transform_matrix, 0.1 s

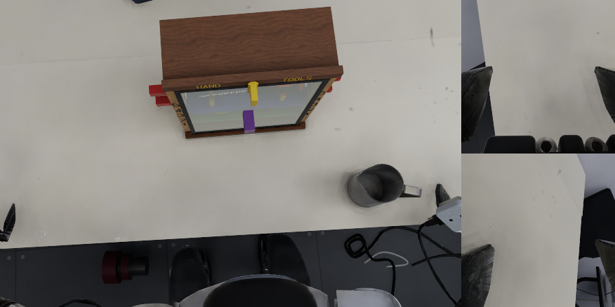R 186 -420 62, 93 -4 -38, 30 -53 79, 84. L 211 481 68, 80 3 -59, -27 -87 -41, 84. Camera 138 26 831, 17 -1 -99, -8 -100 0
right matrix: 0.235 0.298 0.925 0.186 0.845 -0.533 -0.043 -0.420 0.480 0.792 -0.377 0.062; gripper: 0.084
left matrix: 0.529 -0.269 0.805 0.211 -0.487 -0.873 0.028 0.481 0.695 -0.407 -0.593 0.068; gripper: 0.084

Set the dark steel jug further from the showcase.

right matrix: 0.085 0.094 0.992 0.143 0.887 -0.461 -0.032 -0.383 0.454 0.882 -0.123 0.084
